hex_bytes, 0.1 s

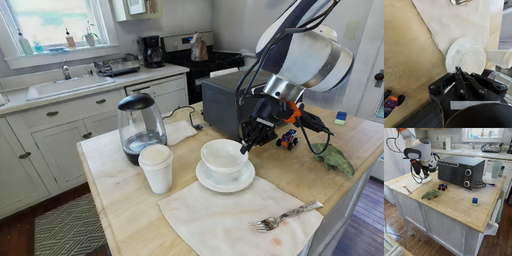R 130 344 478, -47 88 -7, -87 -47 -17, 4. Camera 413, -4 47 88, 100 8 0

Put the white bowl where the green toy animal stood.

8077FF7FF7FE8027F7FFF
